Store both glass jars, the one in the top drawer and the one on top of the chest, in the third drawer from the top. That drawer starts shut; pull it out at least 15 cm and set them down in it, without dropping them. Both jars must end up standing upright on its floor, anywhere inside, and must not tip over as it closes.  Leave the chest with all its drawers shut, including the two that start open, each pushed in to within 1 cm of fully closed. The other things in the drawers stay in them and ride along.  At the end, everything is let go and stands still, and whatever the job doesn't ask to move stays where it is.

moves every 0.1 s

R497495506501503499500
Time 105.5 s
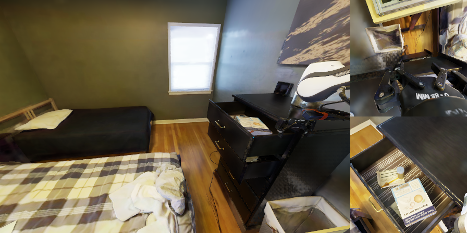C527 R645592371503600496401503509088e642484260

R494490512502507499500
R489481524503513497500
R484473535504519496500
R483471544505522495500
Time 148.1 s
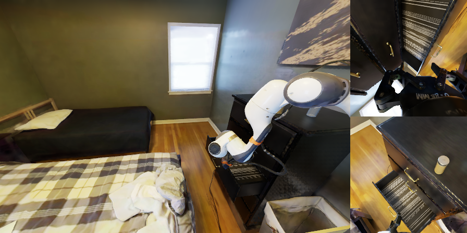C527 R601663425552562558429570489088e615522345

R524437475496504506500
R524430476495504507500
R524422480494503507500
R525418482494503508500
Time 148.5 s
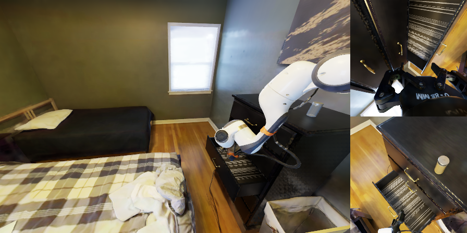C527 R607644423552566555427567488088e622507335

R525416484494503508500
R524417485495503509500
R522419485495503509500
R520421486495502509500
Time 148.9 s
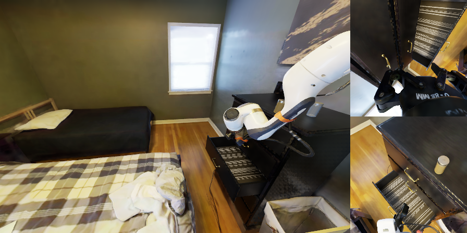C527 R613620423550571550424563487088e630493319

R519422487495502509500
R519422488496502509500
R518423489496502509500
R518423491497502509500
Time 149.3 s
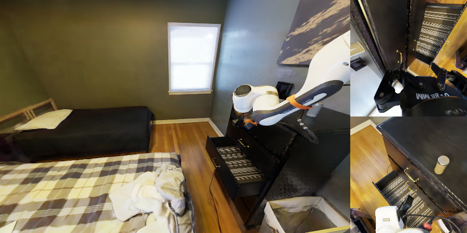C527 R618597423546576545420558484088e635486304

R519424492497502509500
R521424493497503508500
R526424495496504509500
R529425498494504510500
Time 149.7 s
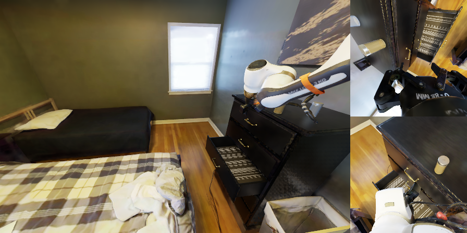C527 R624574422542581541417552482088e638483291

R537431502492505513500
R544436504490506515500
R546451506490506516500
R545464508490506516500
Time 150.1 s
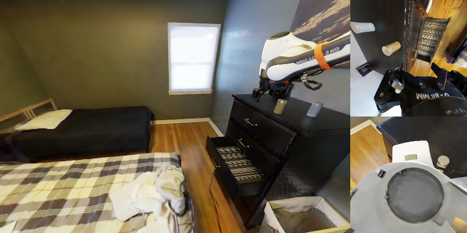C527 R637556422533589530410540481088e640482286

R543474509490506516500
R529484509493505512500
R530490511493505513500
R533493512491505514500
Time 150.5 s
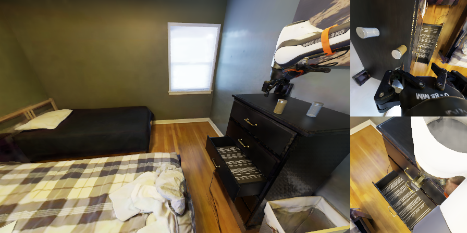C527 R648551423524595521406528480088e642482289

R539494512490506515500
R543494514491507514500
R540495515492506513500
R533497514493506511500
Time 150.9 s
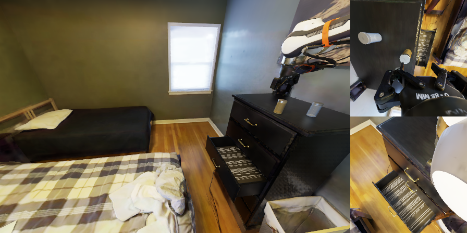C527 R660551424513599509403514481088e644484297

R526497514494505510500
R521497513496505508500
R515496511498505506500
R513496510499505505500
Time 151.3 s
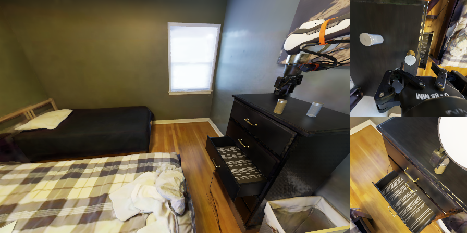C527 R665552425507600504402507482088e645485303

R512495508499505505500
R513495507499504505500
R515495507499504505500
R515496508499505505500
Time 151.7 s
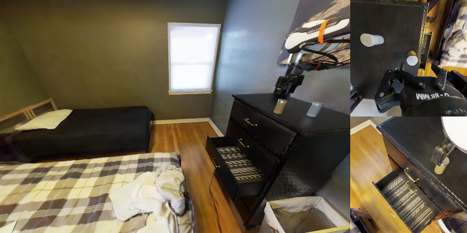C527 R667552426504600501402504483088e645486306

R515496508499505505500
R512496508500505504500
R509496507500504503500
R506496507501504502500
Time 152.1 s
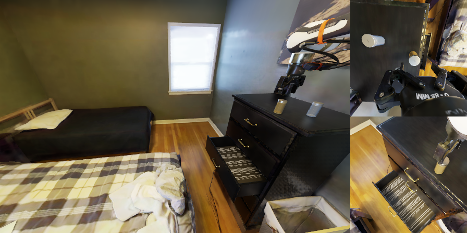C527 R670552426502600499401502483088e646487308

R505495506501504502500
R505495505501504502500
R505495505501504502500
R505496504501504502500
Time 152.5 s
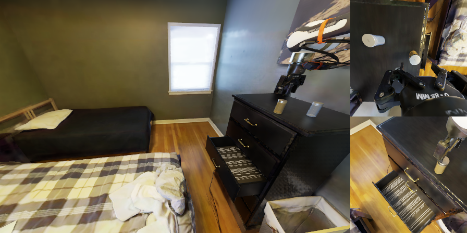C527 R670551427501600500401501484088e646487309

R503498503501503501500
R501499502
hold
hold
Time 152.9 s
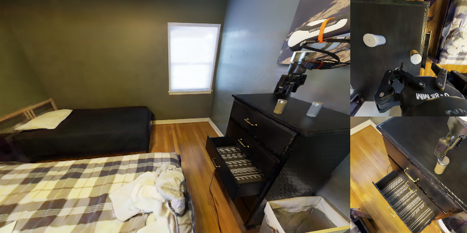C527 R671551428500600500401500486088e646488310

hold
hold
hold
R499511499
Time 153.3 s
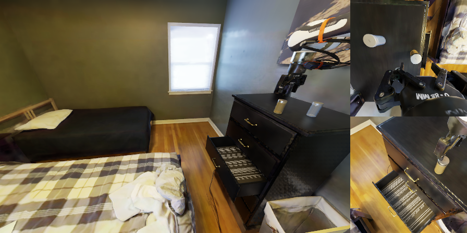C527 R671551428500600500401500487088e646488310

R498521499
R498535499
R498546500
R498544500
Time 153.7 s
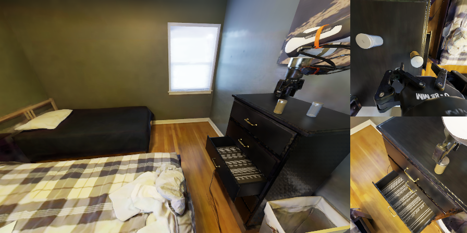C527 R671559428500600499401500487088e646488311

R498538499
R498532499
R497523498
R497517498
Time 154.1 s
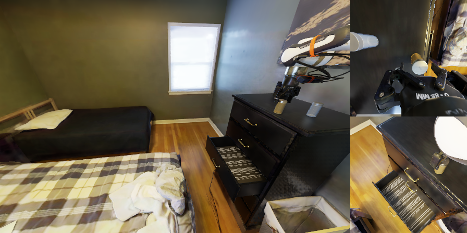C527 R671568428500600498401500487088e646488312

R497511499
R497508499
R497505499
R497504499
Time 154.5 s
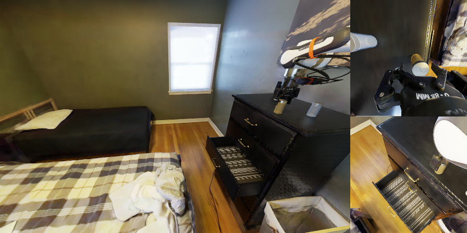C527 R671570428500600498401500487088e646488312

R497504499502500500460
R497503499502500500460
R497503498502500500460
R498501497501499500460
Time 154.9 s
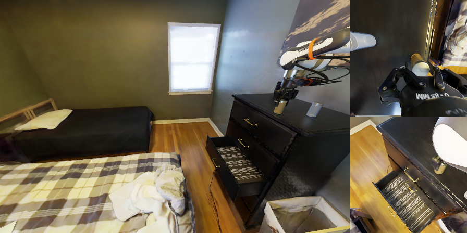C527 R671571428500600499401500487059e646488311

R498499497501499500460
R499497497501500500460
R500497498501500500460
R501498499500500500460
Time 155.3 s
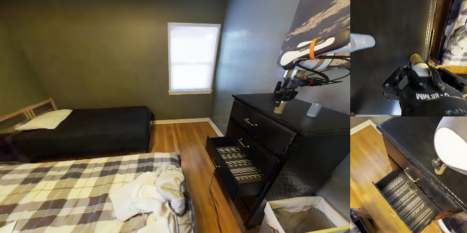C527 R670571427500600500401500487044e646488310

R501499500500500500460
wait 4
R501494501
R501488501
R501477501
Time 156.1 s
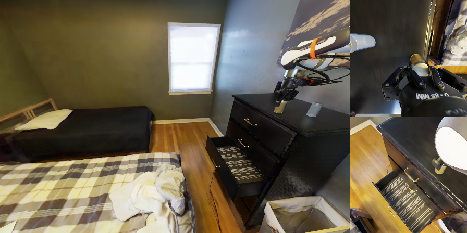C527 R670570427500600501401500487044e646487309

R501468500
R501467499
R501469499
R501479499
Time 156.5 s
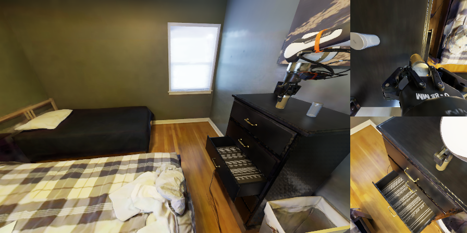C527 R670561428500600502401500487044e646487308

R502489499
R502495499
R502498499
R502498499
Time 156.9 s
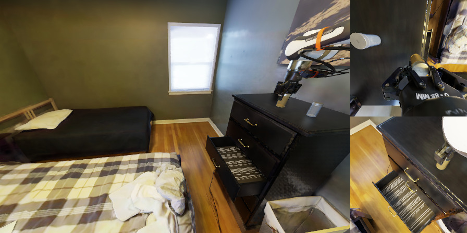C527 R670560427500600502401500487044e646487308

R502498499
R502498501
R502499502
R502500503
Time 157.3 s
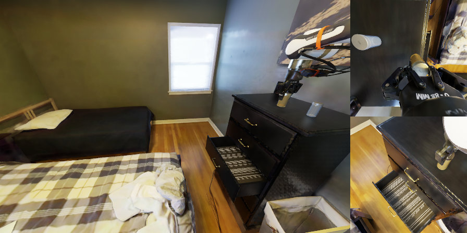C527 R670559427500600501401500487044e646487308

R501502503
R501502502
hold
hold
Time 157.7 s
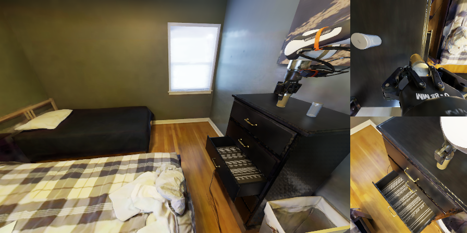C527 R670560428500600500401500487044e646487309

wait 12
R491499494
R482500489
R469500482
R460501476
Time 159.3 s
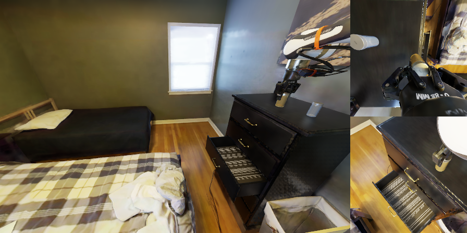C527 R666559426500600500401500487044e646487307

R457502474
R456505472
R457509472
R458512473
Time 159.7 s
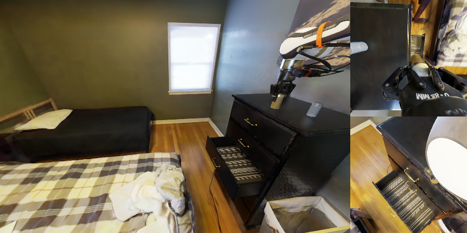C527 R653559418500600498401500487044e644484300

R469511480
R471518482
R472524482
R468530481
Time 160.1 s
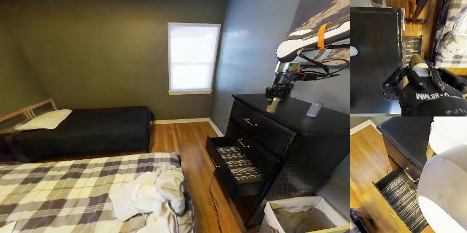C527 R643563413500600498401500487044e643483294

R475525485
R478529486
R482534488
R483541488
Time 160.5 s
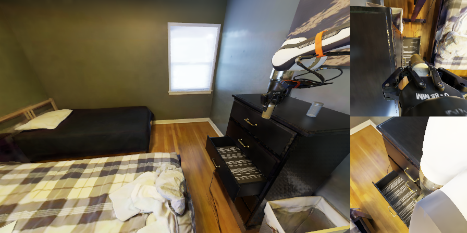C527 R637572408500600498401500487044e642483291

R487534490
R490537492
R493540494
R494546495
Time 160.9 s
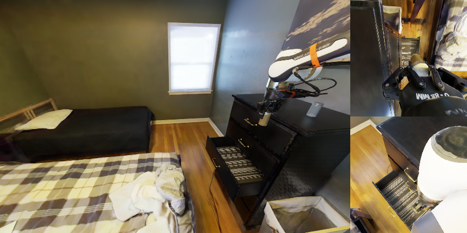C527 R634582406500600498401500487044e642483291

R495538496
R496541498
R497543500
R498549501
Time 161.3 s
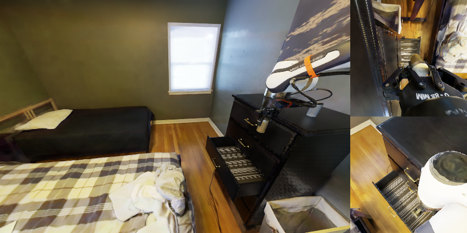C527 R634594404500600499401500487044e642483293

R498541501
R498543501
R498544501
R499548501
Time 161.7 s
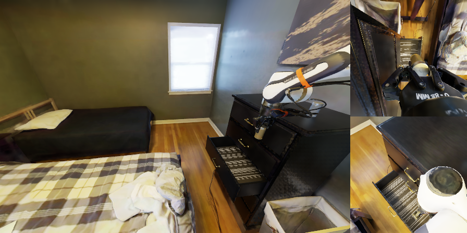C527 R633606403501600499401501487044e641484298

R499540501
R499542500
R499544501
R499549500
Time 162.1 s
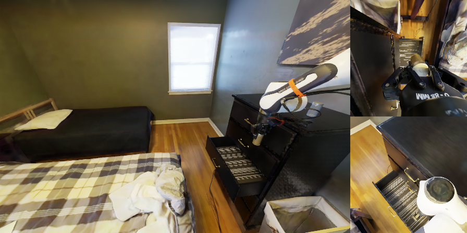C527 R633617403501600499401501486044e640486305

R499540500
R499542500
R499544501
R499549500
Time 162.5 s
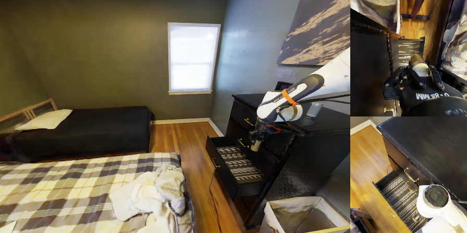C527 R634629402501600499401501486044e640488312

R499540500
R499543500
R499544500
R499549500
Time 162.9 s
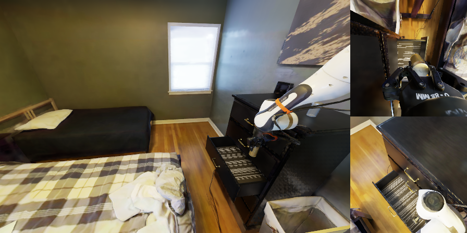C527 R633641401501600499401501486044e639493320

R499540500
R500543499
R501544500
R502549501
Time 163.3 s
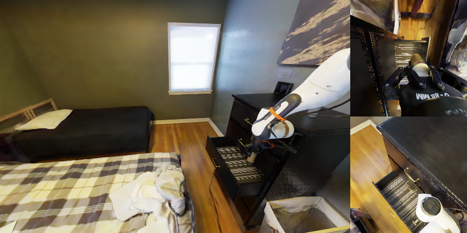C527 R633652400501600499401501486044e638498328

R503540503
R503543504
R503545505
R503550505
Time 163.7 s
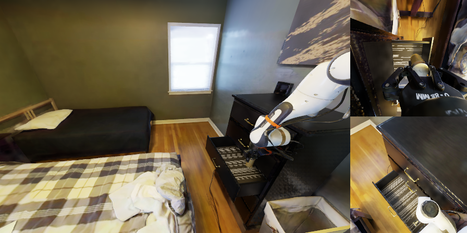C527 R633664399500600499401500487044e637505336

R504542504
R504544504
R504546505
R504550505
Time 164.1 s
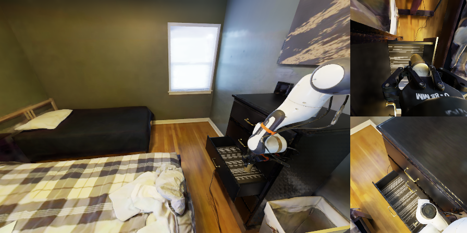C527 R632675399500600499401500487044e637513344

R505542505
R505545505
R505547505
R505551506
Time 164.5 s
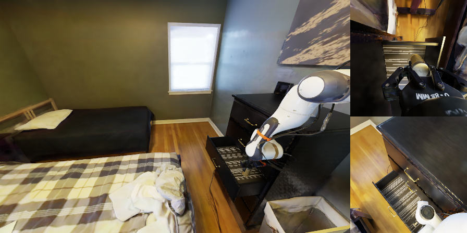C527 R632687398500600499401500487044e637522350

R505543505
R505545505
R505548505
R505552505
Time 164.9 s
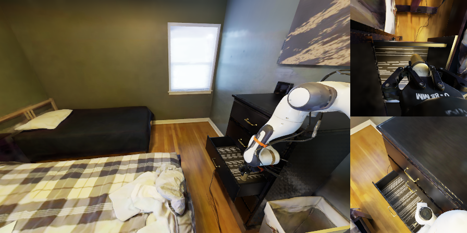C527 R632699399500600498401499486044e637533356

R505543505
R506543504
R506541505
R506538505
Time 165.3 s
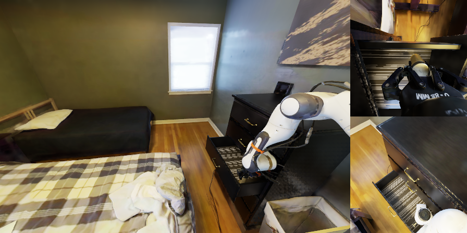C527 R632710399499600498401499487044e637543359

R506535504
R506531504
R506523503
R507519503
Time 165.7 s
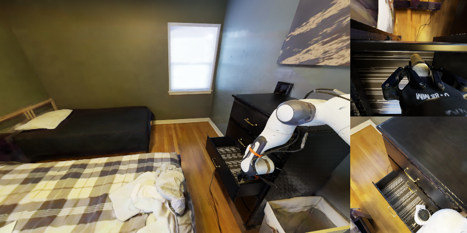C527 R632717399499600498401499487044e637550361

R507517503
R507516502
R507516501
R507516501
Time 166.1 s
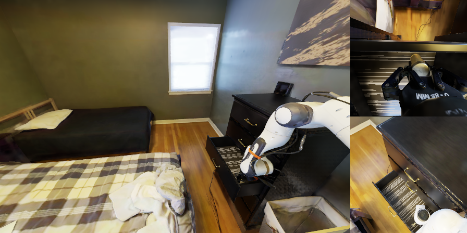C527 R632720400499600498401499487044e637553361

R507516500
R507514501
R507511501
R507508501
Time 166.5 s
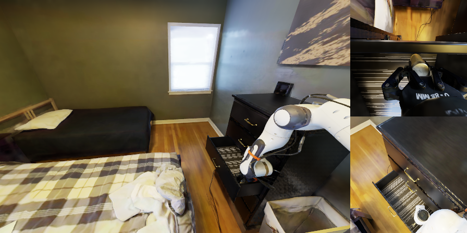C527 R632722400499600499401499487044e637556361

R507506500
R507505500
R507505499
R506504499
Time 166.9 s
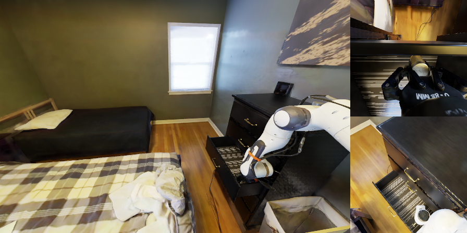C527 R633724400499600500401499487044e638557361

R505502500
R503501500
R502501500
hold
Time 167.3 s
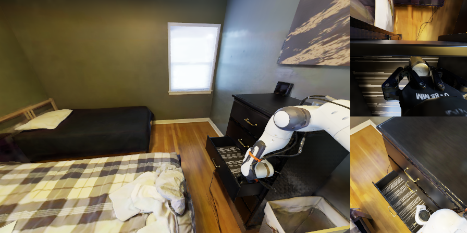C527 R633724400500600500401500487044e638557361

hold
hold
R500501499500500499522
R500501499500500499522
R500501499500500500522
